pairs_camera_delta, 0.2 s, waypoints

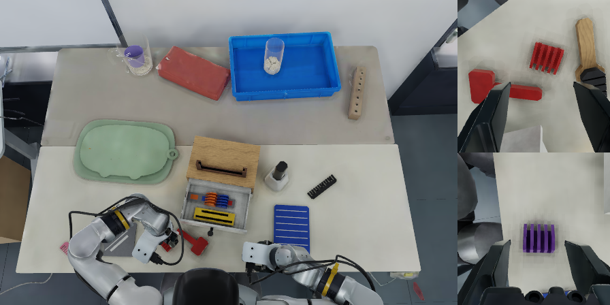R 72 292 988, -49 24 84, 14 -93 34, 46. L -178 243 986, 0 50 87, -85 -45 26, 51. Camera 1085, -1 -35 -94

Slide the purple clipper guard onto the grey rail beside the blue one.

R: position x=+1 y=+1 z=+0 rotation rx=-0.5 ry=+0.1 rz=-0.1 grip=+1 | L: position x=-4 y=+9 z=+18 rotation rx=+1.1 ry=+0.0 rz=+12.3 grip=+1
